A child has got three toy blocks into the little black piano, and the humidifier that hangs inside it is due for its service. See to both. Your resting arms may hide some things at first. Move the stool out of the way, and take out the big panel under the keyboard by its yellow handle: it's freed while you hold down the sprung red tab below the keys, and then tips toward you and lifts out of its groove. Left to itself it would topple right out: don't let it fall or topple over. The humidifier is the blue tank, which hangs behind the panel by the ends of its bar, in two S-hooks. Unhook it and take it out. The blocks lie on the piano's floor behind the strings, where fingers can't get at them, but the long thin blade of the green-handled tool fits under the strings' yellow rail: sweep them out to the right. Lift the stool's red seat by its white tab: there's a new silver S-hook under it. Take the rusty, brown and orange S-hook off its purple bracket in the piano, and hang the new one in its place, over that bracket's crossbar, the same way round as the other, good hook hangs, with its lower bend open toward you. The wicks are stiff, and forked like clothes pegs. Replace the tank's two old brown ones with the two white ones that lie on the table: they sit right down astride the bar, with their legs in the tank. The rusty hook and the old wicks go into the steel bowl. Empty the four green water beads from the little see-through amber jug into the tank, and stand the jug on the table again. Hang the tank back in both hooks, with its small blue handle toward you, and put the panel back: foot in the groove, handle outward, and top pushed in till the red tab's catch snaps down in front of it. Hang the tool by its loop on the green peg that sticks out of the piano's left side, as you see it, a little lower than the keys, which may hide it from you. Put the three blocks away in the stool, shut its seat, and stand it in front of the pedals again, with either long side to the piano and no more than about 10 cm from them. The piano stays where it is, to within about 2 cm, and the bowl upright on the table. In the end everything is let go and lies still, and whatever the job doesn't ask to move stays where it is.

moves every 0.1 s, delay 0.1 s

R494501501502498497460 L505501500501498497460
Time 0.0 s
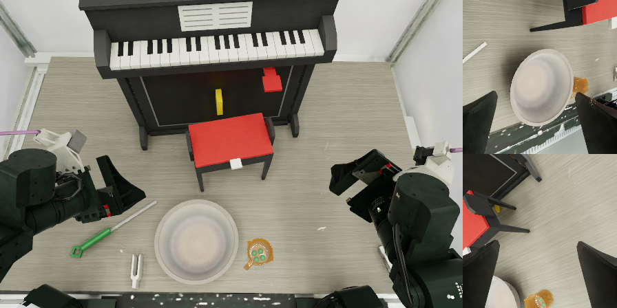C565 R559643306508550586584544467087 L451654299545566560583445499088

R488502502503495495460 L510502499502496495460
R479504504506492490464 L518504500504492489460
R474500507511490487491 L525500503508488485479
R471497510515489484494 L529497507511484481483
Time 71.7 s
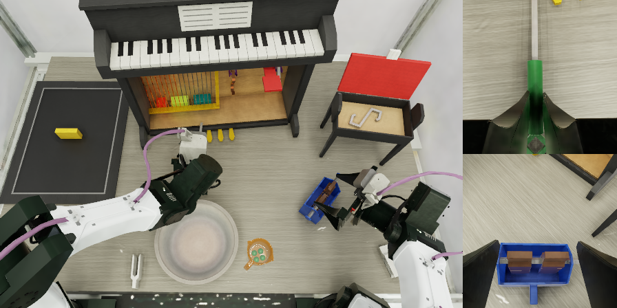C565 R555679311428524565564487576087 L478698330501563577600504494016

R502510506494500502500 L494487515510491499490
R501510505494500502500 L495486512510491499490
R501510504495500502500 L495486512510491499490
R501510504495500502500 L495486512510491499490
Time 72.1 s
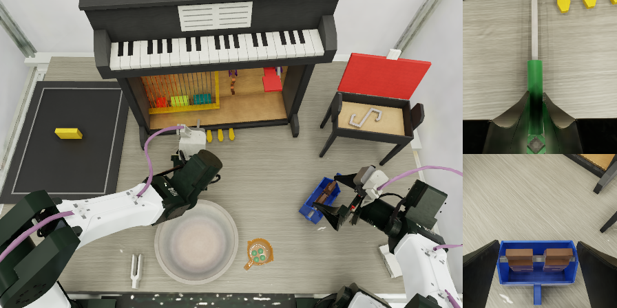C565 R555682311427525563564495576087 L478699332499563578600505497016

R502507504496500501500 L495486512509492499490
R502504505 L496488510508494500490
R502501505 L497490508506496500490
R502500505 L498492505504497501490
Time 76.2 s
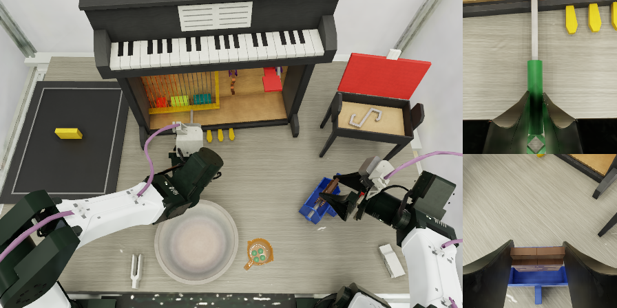C565 R555675312426526562564498577055 L476695335494557582600505505016

R500484501
R501484502
R501482503
R502481504503500499490
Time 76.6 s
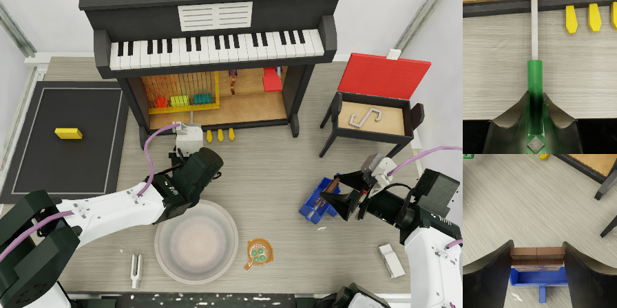C565 R555672311426527561564501577055 L476695335494557582600505505016

R502482504503500499490
R502483504
R502486504503500499490
R501488503503500498490
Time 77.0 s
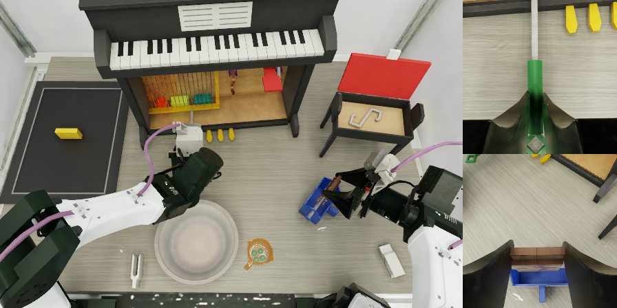C565 R555669311426527561564502577055 L476695335494557582600505505016

R501490503503500498490
R502490504504500498490
R503491505504500498490
R503491505504500498490
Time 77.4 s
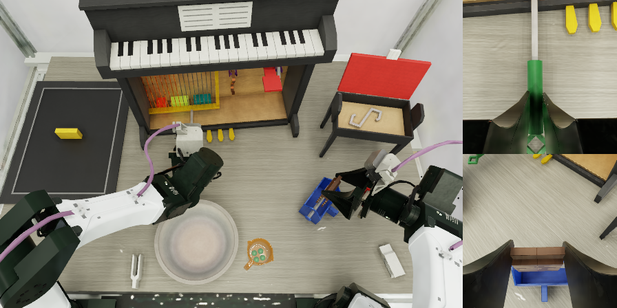C565 R555669311426527561564502577055 L476695335494557582600505505016

R502492505504500498490
R502495503503500499490
R501497502
R501498502
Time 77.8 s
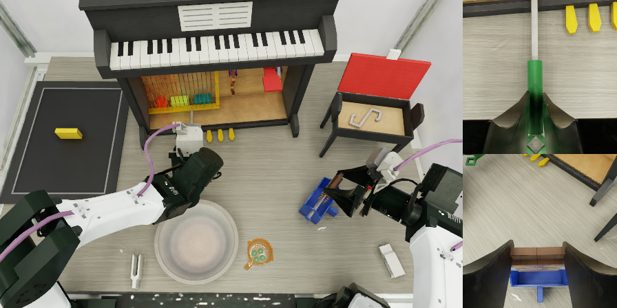C565 R555667312426527562564499577055 L476695335494557582600505505016

R501499502
hold
hold
hold
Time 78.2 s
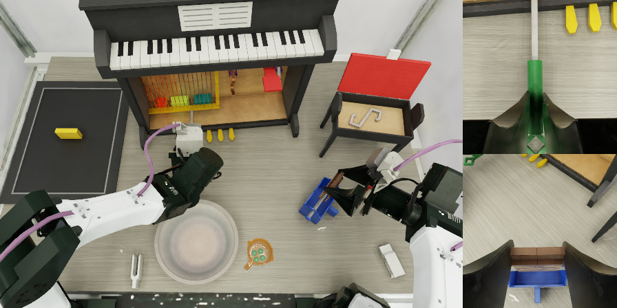C565 R555667312426526562564498577055 L476695335494557582600505505016

hold
L500500500499500500490
L500500500497500500490
L501500499495500500490
L500502498492501500490
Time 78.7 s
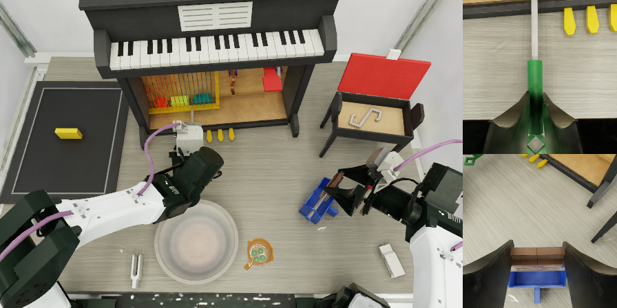C565 R555666312426526562564498577055 L477694336494557582600504504016

L497506496490500501490
L495508495489500501490
L494510494489499501490
L494509493489499501490
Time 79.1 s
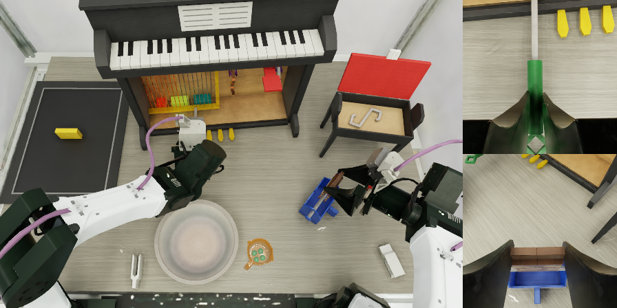C565 R555666312426526562564498577055 L478693336495561579600504503016

L494509494489499501490
L494508494489499501490
L494508495491499501490
L493508494493499501490
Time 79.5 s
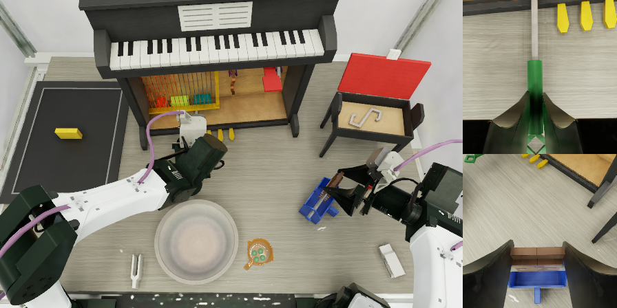C565 R555667312426526562564498577055 L479693337496566575600504503016

L493508493495499501490
L493507494496499501490
L494506495496499501490
L494506496497499501490
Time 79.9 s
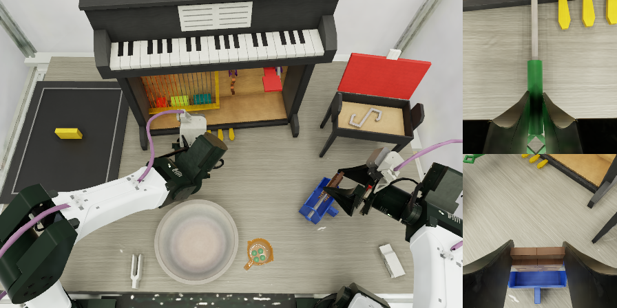C565 R555667312426526562564498577055 L478694336495568573600504502016

L495504497
L497503498
L499502498
L499502499
